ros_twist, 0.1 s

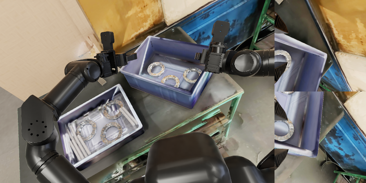R 533 -235 194, 65 -12 -75, -41 -89 -21, 55. L 679 97 203, 66 -40 -64, -41 -90 14, 55. Camera -3 -1 875, 56 12 -82, -16 -95 -25

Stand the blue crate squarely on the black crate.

right_twist: {linear: {x: -0.033, y: 0.003, z: 0.013}, angular: {x: 0.02, y: -0.01, z: -0.31}}
right_gripper: {position: 0.056}
left_twist: {linear: {x: 0.026, y: 0.002, z: -0.002}, angular: {x: 0.04, y: -0.03, z: -0.34}}
left_gripper: {position: 0.056}
